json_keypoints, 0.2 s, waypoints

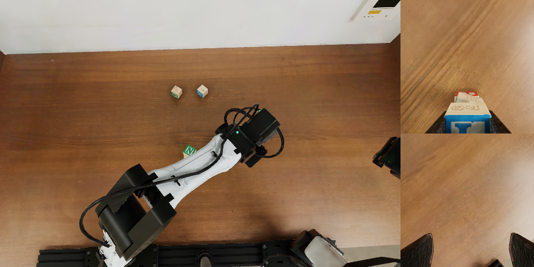R 193 -412 258, 25 -22 -94, -65 -76 0, 59. L 297 -133 98, 27 -33 -90, -79 -62 0, 30. Camera 69 30 787, 37 -2 -93, -3 -100 1
{"right": {"points": [162.7, -386.1, 370.9, 219.1, -382.2, 257.8, 167.4, -442.4, 257.8]}, "left": {"points": [264.6, -92.4, 205.9, 277.2, -148.0, 97.4, 316.5, -117.0, 97.6]}}

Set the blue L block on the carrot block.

{"right": {"points": [162.8, -386.1, 370.9, 219.4, -381.8, 257.8, 167.1, -442.7, 257.8]}, "left": {"points": [265.3, -91.7, 195.5, 281.5, -143.3, 86.6, 312.2, -119.1, 86.7]}}
